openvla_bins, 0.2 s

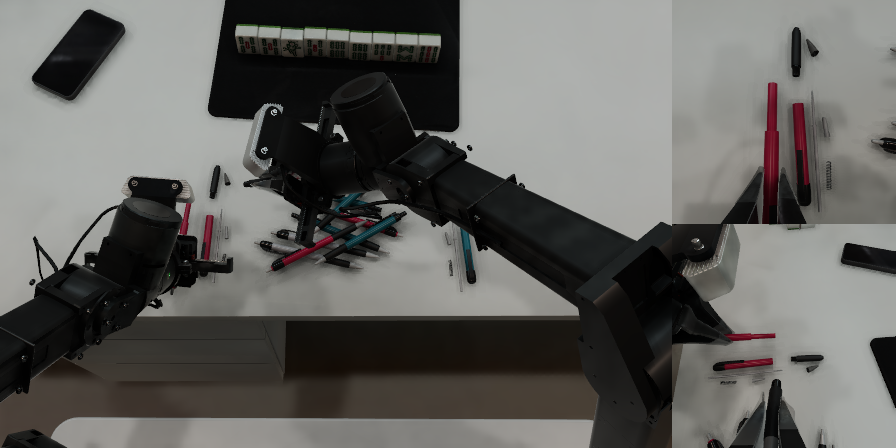R -82 -52 801, -81 7 58, 16 -92 34, 10. L -199 30 849, 8 -20 98, 100 7 -6, 9. Camera 850, 0 -37 -93

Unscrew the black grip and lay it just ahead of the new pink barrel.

123 129 131 128 130 131 0 120 136 140 127 124 125 0
